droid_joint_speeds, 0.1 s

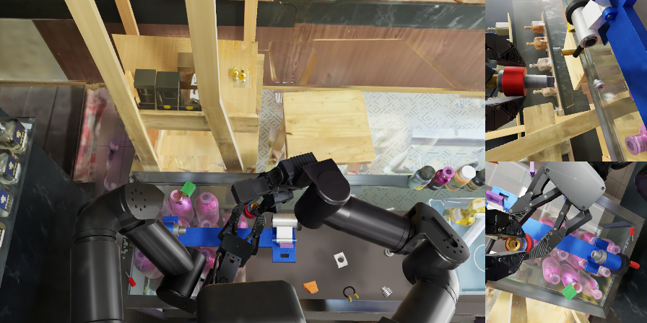R joints -62 -40 68 -120 6 49 81, 392 -32 228, -5 32 -95, 92 38 8, 19. L joints -90 11 -151 -119 -108 40 -90, 394 -28 188, 89 -32 -32, 39 91 15, 43. Camera 52 12 1342, 39 -1 -92, 2 -100 2

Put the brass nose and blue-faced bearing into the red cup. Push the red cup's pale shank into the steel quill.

[0.04, 0.03, 0.03, 0.04, 0.02, -0.02, -0.05, 1.00, 0.00, 0.00, 0.00, 0.00, 0.00, 0.00, 0.00, 1.00]
